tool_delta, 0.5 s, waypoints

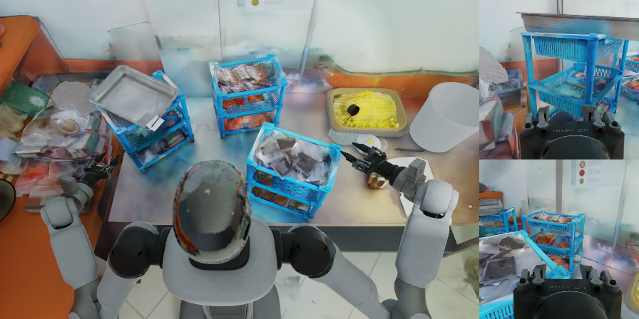R 379 828 540, -57 31 76, 80 1 60, 56. L -509 977 603, 23 28 93, 97 -1 -24, 56. Camera 1193, 0 86 51, 100 0 0

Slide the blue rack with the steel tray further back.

R578419661525491491500 L471510500514496496499
